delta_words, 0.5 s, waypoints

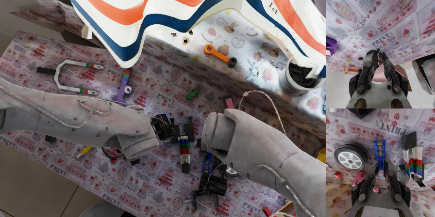R 132 1008 113, -3 100 -5, -97 -2 24, 14. L -96 999 107, -14 99 -7, 40 -1 -91, 6. Camera 1030, 0 97 23, 100 0 0

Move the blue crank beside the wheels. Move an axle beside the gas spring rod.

R right 0 tipaway 0 close 14 L left 1 down 9 away 2 tipaway 0 close 6
